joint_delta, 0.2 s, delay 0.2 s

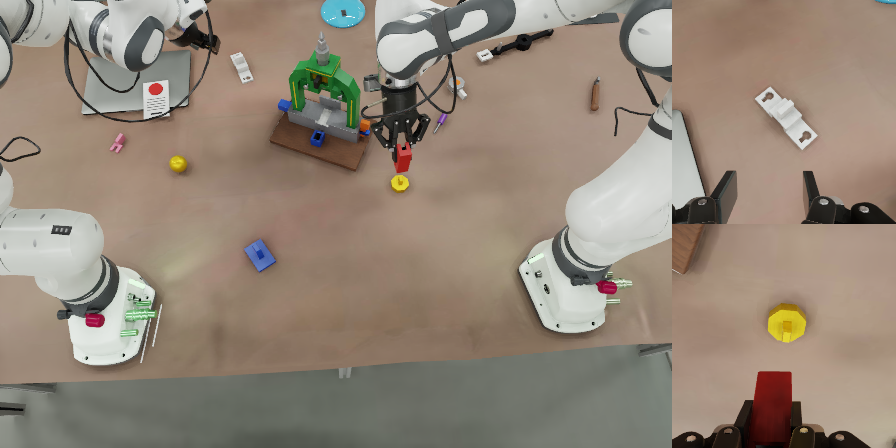R joints 7 16 39 -124 8 112 31, 263 -168 143, -50 -8 -86, 16 -99 1, 29. L joints -4 10 -16 -134 14 173 -10, 591 299 187, 44 -19 -88, -38 -93 1, 50. Camera -315 14 1057, 41 -2 -91, -6 -100 -1

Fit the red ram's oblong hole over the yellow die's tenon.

R495532478446520602521471 L499501501500501501499501
